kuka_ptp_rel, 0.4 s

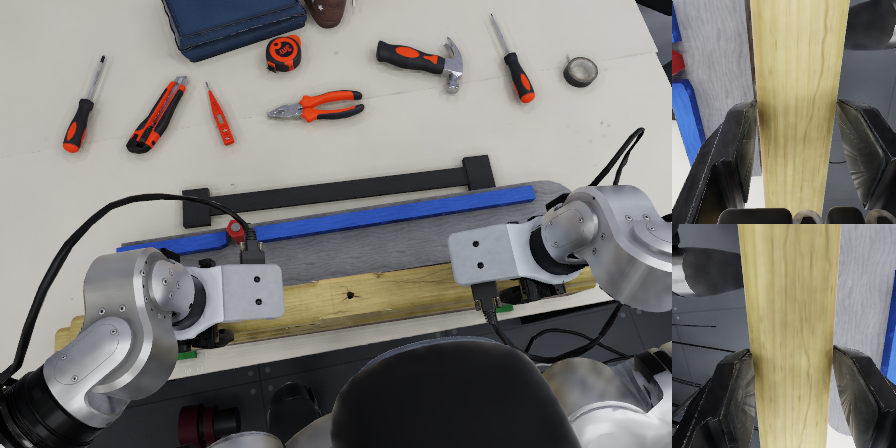R joints -133 -94 86 -51 71 72 57, 150 -145 176, 0 17 -99, 100 -5 -1, 43. L joints -158 99 -120 -45 -44 54 -78, 167 159 179, -1 -15 -99, -100 5 0, 43. Camera 86 52 682, 30 -6 -95, -19 -98 0

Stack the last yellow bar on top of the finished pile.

R: PTP_REL {A1 -0.12, A2 -0.12, A3 -0.06, A4 -0.02, A5 1.06, A6 -0.10, A7 -0.84}
R: GRIP(62.5)
L: PTP_REL {A1 0.38, A2 -0.14, A3 0.13, A4 0.61, A5 -0.26, A6 0.07, A7 -0.27}
L: GRIP(61.7)
